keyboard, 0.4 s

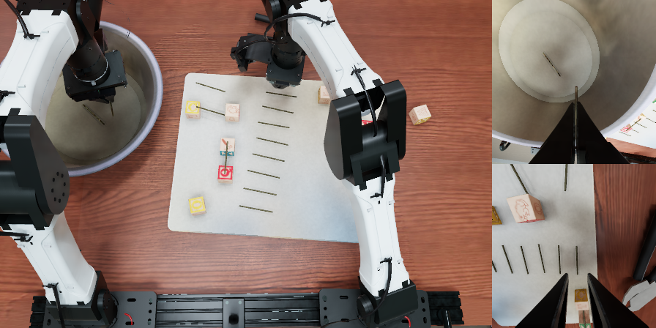R 83 786 440, -1 100 0, 17 0 99, 26. L -257 734 372, -1 100 -2, 96 2 27, 3. Camera 856, 1 95 31, 100 -1 0

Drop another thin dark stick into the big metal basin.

R> f24 w1 L> a10 f21 w4 q4 j1 x3
